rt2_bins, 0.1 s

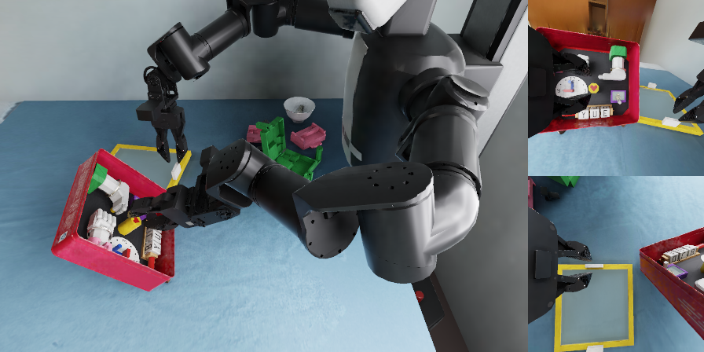R 581 -65 76, 3 18 -98, 99 -15 0, 27. L 590 227 149, 83 -20 -51, -54 -10 -84, 40. Camera 315 703 724, -1 -73 -68, -100 1 0

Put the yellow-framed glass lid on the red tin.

0 128 128 128 128 128 128 178 124 129 131 128 128 128 146
